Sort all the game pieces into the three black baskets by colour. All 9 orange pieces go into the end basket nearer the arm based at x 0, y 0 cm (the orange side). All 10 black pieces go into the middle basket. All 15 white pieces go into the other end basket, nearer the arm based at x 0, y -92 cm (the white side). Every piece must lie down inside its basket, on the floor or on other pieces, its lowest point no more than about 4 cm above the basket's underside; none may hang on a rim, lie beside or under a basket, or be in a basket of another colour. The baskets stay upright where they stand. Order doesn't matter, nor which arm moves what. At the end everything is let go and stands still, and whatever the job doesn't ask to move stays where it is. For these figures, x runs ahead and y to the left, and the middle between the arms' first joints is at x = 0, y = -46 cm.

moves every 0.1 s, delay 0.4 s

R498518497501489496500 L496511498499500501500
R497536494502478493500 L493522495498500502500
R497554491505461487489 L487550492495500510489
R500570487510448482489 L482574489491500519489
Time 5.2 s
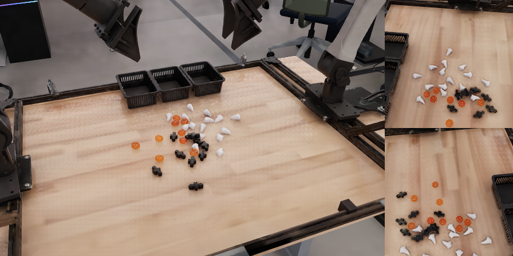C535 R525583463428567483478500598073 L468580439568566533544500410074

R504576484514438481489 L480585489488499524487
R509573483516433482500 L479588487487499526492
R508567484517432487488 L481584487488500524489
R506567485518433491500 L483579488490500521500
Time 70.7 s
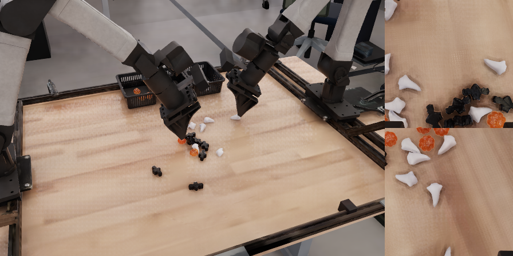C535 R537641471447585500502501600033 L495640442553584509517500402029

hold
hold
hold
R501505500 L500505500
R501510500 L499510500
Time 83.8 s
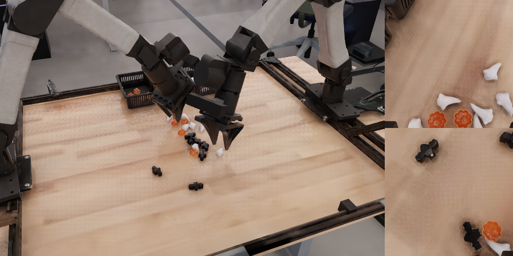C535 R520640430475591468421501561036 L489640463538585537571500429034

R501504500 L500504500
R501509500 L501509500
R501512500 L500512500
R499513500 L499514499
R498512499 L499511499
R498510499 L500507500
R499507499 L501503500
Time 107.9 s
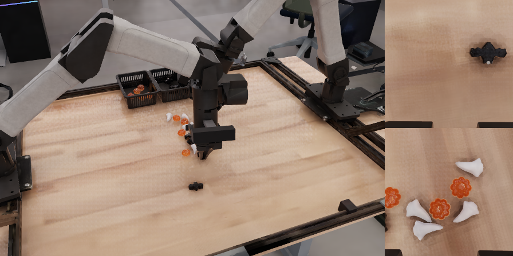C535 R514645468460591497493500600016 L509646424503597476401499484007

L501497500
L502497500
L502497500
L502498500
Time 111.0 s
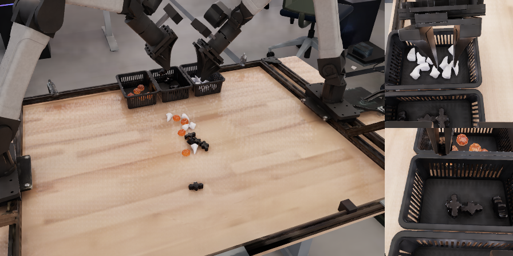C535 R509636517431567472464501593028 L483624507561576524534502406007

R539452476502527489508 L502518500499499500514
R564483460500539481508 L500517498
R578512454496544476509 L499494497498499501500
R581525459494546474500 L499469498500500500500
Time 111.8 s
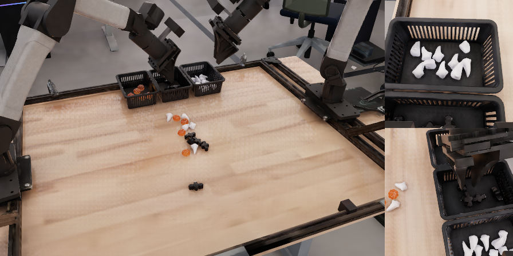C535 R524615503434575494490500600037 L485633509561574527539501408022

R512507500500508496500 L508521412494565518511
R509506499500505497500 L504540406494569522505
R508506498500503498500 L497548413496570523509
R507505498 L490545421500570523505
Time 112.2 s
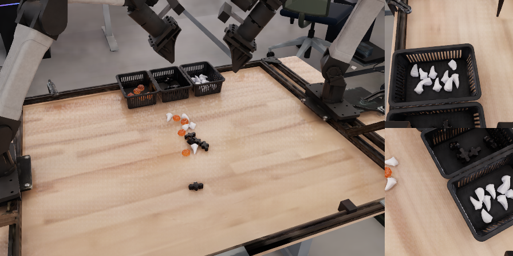C535 R535618497444583508516502599038 L487613507565573519521507402027

R506504498 L490539424503569519510
R503502499 L493535424505568516506
L495540436504553512505
L496547450503538509500
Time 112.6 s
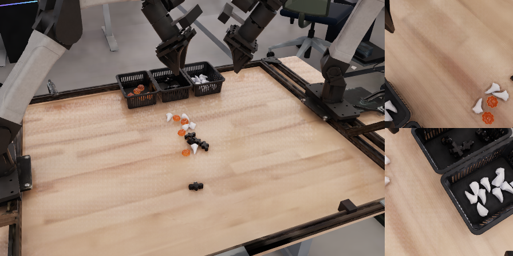C535 R537618497446584510520501598038 L493615483551584482456508411039

L493536475502521506500
L499516498504510500500
L505500511505505495500
L505498509504503496500
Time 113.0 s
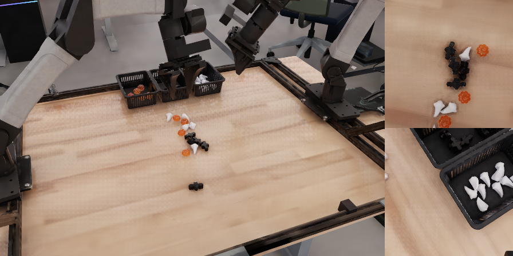C535 R538619497447584511521501598038 L494624459521590462412501453047

L502499506502502497500
L502499504501502498500
L501500503
hold
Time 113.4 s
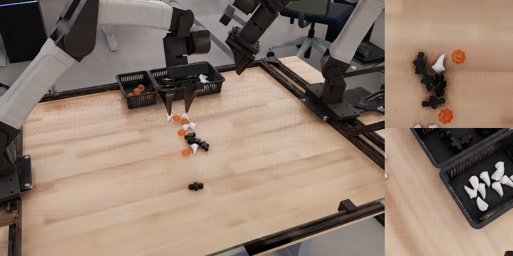C535 R538619497447584511521501598038 L492631454512591461407497464047

hold
hold
hold
hold
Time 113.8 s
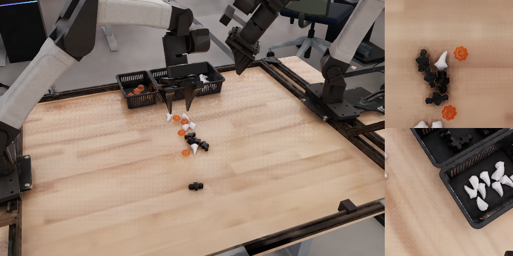C535 R538619497447584511521501598038 L493631456513591462406499466047

L501496496505495500484
L503491493509490501484
L504497491512484503494
L510505488514482503507
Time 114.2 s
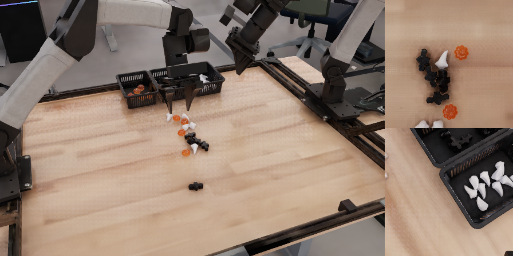C535 R538619497447584511521501598038 L493631456513591462406500466047

L508530489510483505500
L504550493506485507500
L502543500503488506500
L501532503502491504500
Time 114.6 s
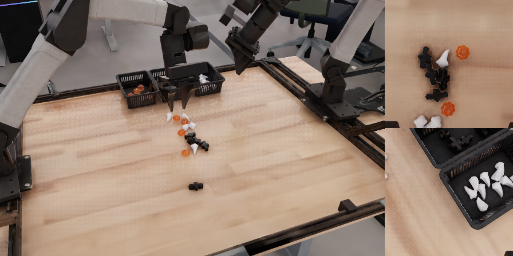C535 R538619497447584511521501598038 L492628454515594471409502460033

L500524502501494504500
L497520499499496504500
L496519498498497504500
L495519497498497505500
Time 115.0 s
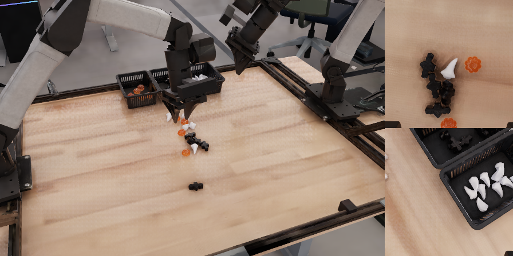C535 R538619497447584511521501598038 L494635451515597479413503451032

L495518496498498505500
L495515496498499504500
L496508498
hold
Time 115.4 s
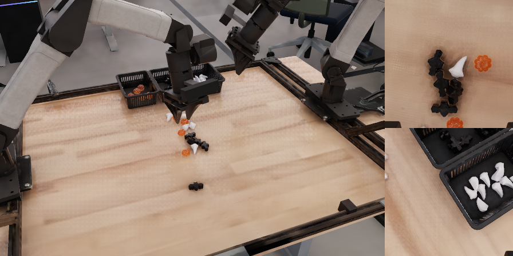C535 R538619497447584511521501598038 L495636452516597482415504448032

L502497501
L502497500
L502497500
L502497500
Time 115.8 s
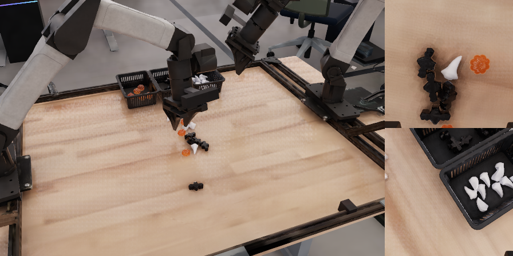C535 R538619497447584511521501598038 L493641451512597480416499447032

L502497501
L502497501
L502497500
L502497500
L502497500
L502502501
L502507501
L502510501
L501513500
L498514499
L496516497
L495515497
L495513497498500503500
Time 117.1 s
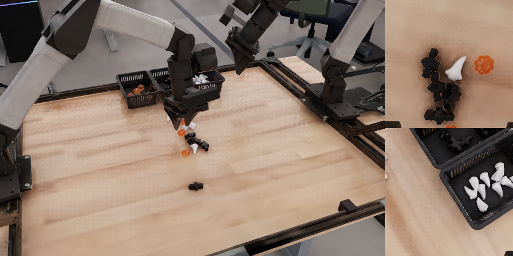C535 R538619497447584511521501598038 L495641452514597481416501446032

L495512497498500503500
L495512496498500503500
L495510497
L495509497
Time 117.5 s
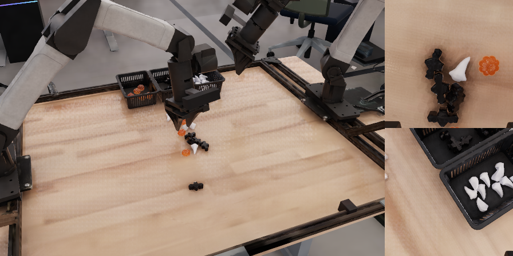C535 R538619497447584511521501598038 L495642452515597481416503447032

L496509497
L496507497
L497504497
L498502498
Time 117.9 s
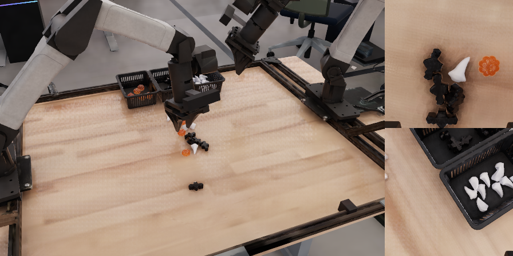C535 R538619497447584511521501598038 L495643452514597481416502446032

hold
hold
L500500500500500499468
L500499500501500499468
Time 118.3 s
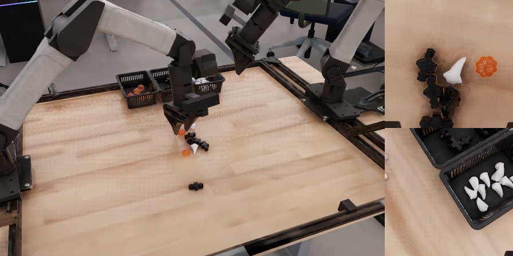C535 R538619497447584511521501598038 L494645451512597480416500446032

L501499501501500499481
L500499500500500500483
L500499501500500500483
L500499500500500500483
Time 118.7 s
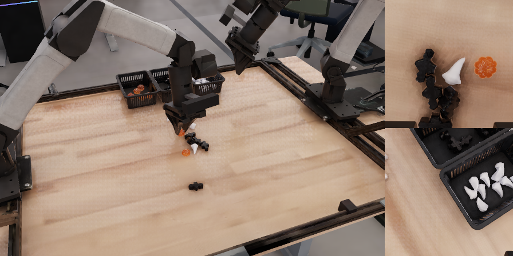C535 R538619497447584511521501598038 L494645451512597480416500447019

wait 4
L501479501501501499490
L502459503502501497490
L497436506501497497490
L496415510502493496490
L484413526502481495490
L467423539501470496490
R493498492500497500500 L449452552499458499490
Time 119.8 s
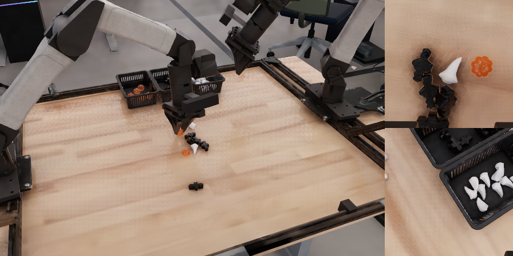C535 R538619497447584511521501598038 L493643451511597479416498447018

R486496485500494500500 L441476560498450500490
R478498466499482496500 L442485562499445499490
R472501452499472493500 L445485562500443498490
R466501441500459490500 L453491563502445498490
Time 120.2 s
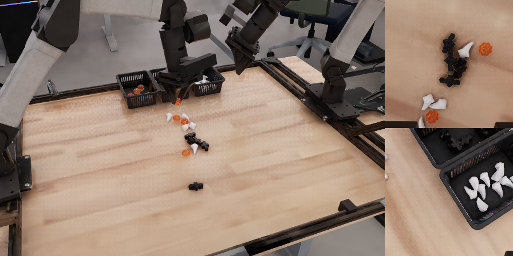C535 R538619497447584511521501598038 L489622460520597484427504432018

R466503435502450488500 L459499564503448498490
R466504436504445487496 L470522551503457499490
R468505438506442488500 L480547538502466499490
R471506440508441488495 L491558521500479500490
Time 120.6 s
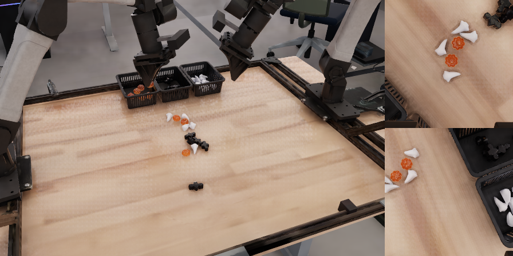C535 R531620485449586500501501600038 L468621480524597492474498404018

R473507441510440489500 L500558511500489501490
R474512442511445490500 L507539511502495500490
R477517445512450491500 L509523513505497498490
R486525459510464492500 L508509513506498498514
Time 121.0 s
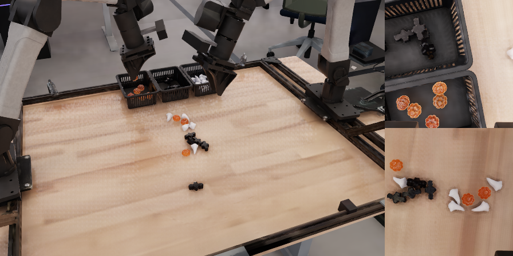C535 R517621464465591479448500585031 L456627495525597504517500401018

R493530473508476493500 L506504509505498499512
R501524492505488494500 L504499506503498500512
R501514502504494496500 L503496504
R499505505502498498500 L502474504503499499500
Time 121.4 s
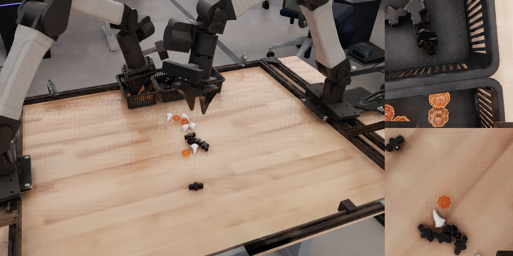C535 R505623442483595474411497545032 L455641495524597503522497403018

R497503505 L502453506505499498500
R497503504 L503431503505501497500
R497503504 L504412500505503496500
R497503504 L520424482505507493500
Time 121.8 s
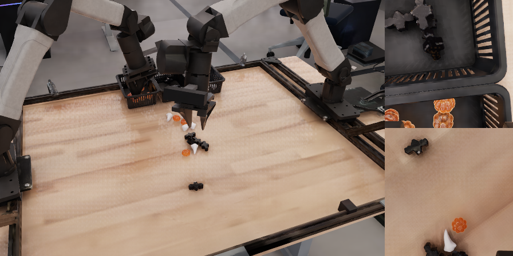C535 R505629436492597476405499530032 L456642496525597505523499403029

R498504504 L535446462502510492500
R500504503 L548477441499514492505
R500503501 L556499432497517493505
R500501500 L555513439497514493505
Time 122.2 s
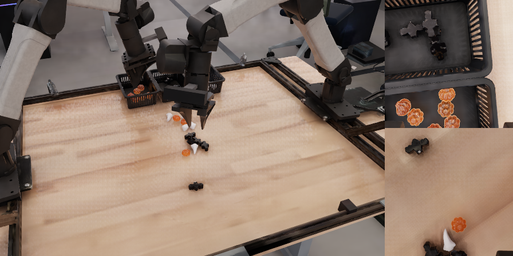C535 R504629436492597476404499530032 L457628498527596507523501403029

L554515453500511492500
L544515477504505491500
L535518493505502491500
L521511504504499493500
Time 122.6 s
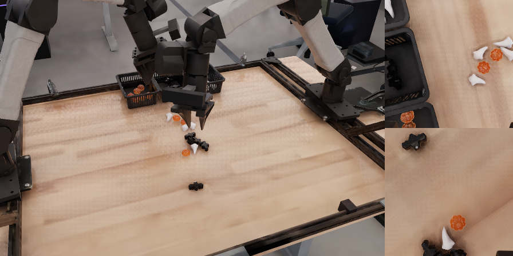C535 R504630437493597477405500530032 L471622479533595501506499400034

L513504509503498495500
L510500507502498496500
L506501505501498498500
L504501503
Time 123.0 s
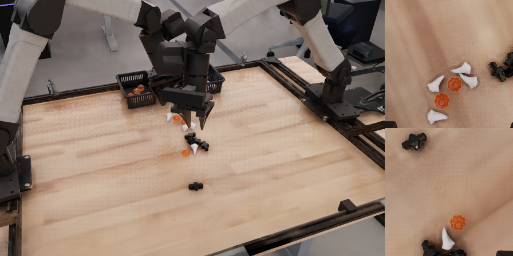C535 R504630437493597477405500530032 L482630468537593496496498400035

L503501502
L502501502
L502501502
L502500502
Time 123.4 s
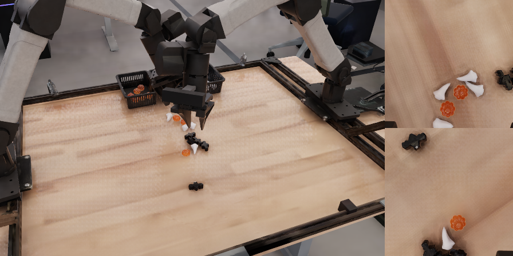C535 R504630437493597477405500530032 L485630469540592499497500400035

L502498502
L502497502
L502496502
L502497502
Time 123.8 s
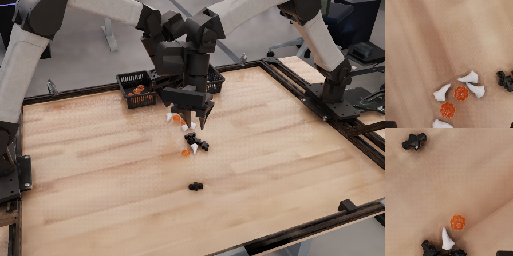C535 R504630437493597477405500530032 L485631469539592499498499400035

L501497502
hold
hold
hold
L506499501501500499500
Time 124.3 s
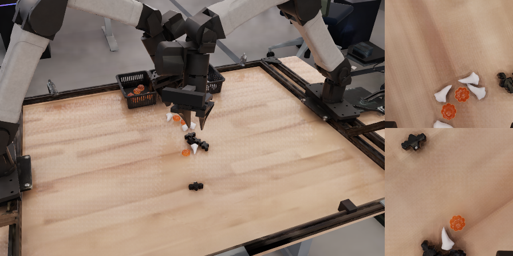C535 R504630437493597477405500530032 L485631469540592499498500400035

L513497503502499498500
L517503503
L518511503
L511528497500500502500
L504541493498501503500
L499533493499501503500
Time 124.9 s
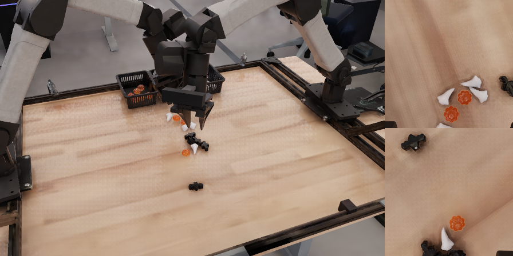C535 R504630437493597477405500530032 L487630471541591500499501400035

L496523494
L498511496
L500505497
L499505497
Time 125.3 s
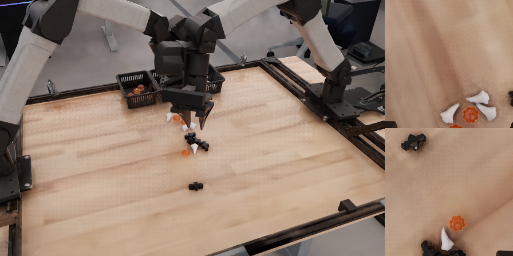C535 R504630437493597477405500530032 L491636471542591501499501400035

L498505496
L497505495
L497505495
L498503497
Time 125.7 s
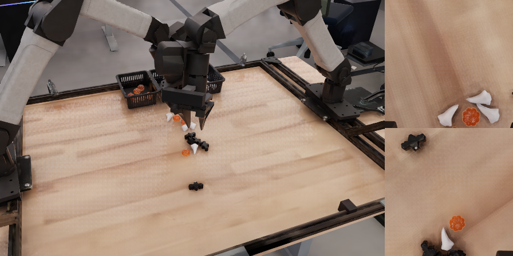C535 R504630437493597477405500530032 L491639471542591500499501400035

hold
hold
hold
L499504501
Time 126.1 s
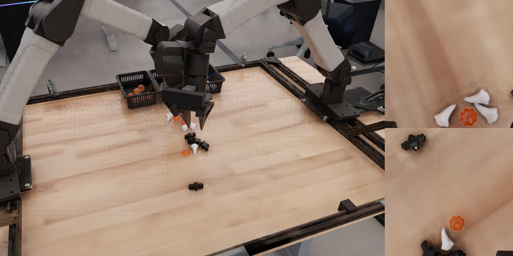C535 R504630437493597477405500530032 L490640470541591500498501400035

L499509501
L499512501
L499514501
L500513501
L500510501
L500507501
L500504501
